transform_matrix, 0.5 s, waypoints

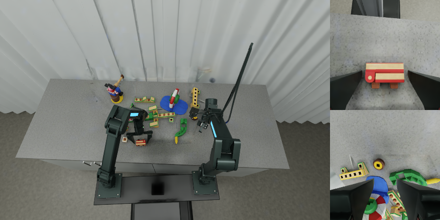R 328 -289 190, 33 1 -95, -82 50 -28, 41. L 250 114 22, -49 -1 -87, -2 100 0, 85. Camera -93 -45 1137, 46 -1 -89, -3 -100 -1
right matrix: -0.469 -0.821 0.326 0.328 -0.867 0.498 0.006 -0.289 -0.167 -0.280 -0.946 0.190; gripper: 0.041
left matrix: -0.869 -0.021 -0.495 0.250 -0.019 1.000 -0.010 0.114 0.495 0.001 -0.869 0.022; gripper: 0.085

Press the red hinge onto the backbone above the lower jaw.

right matrix: -0.469 -0.821 0.326 0.328 -0.867 0.498 0.006 -0.289 -0.167 -0.280 -0.945 0.190; gripper: 0.040
left matrix: -0.869 -0.021 -0.494 0.249 -0.014 1.000 -0.018 0.113 0.495 -0.009 -0.869 0.026; gripper: 0.048
